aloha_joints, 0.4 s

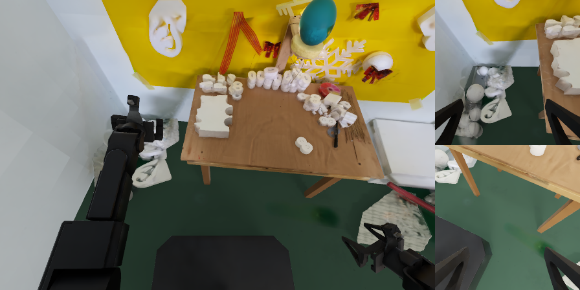R joints 35 34 -8 -76 -14 32 -7, 279 -401 90, 67 31 -67, 42 -91 0, 88. L joints 6 -9 -1 85 0 0 -34, 609 271 217, 84 8 -54, 0 -99 -15, 99. Torso joints 80. Base. Camera 219 25 735, 50 0 -87, 0 -100 0
[0.105, -0.159, -0.013, 1.482, 0.008, -0.003, -0.594, 0.99, 0.604, 0.600, -0.146, -1.329, -0.237, 0.563, -0.124, 0.88, 0.080, 0.000, 0.000, 0.000]

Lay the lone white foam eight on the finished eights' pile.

[0.105, -0.159, -0.013, 1.482, 0.008, -0.003, -0.594, 0.99, 0.604, 0.600, -0.146, -1.329, -0.237, 0.563, -0.124, 0.88, 0.080, 0.020, 0.000, 0.006]
